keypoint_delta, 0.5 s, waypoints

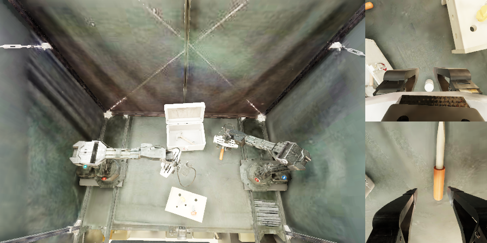R 272 1074 331, -4 100 -6, 96 2 -27, 44. L -37 947 182, 24 97 -8, -49 5 -87, 26. Camera 1137, 1 90 44, 100 -1 0

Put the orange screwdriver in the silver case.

R504504497499500499507498496 L502509496494500495498501503
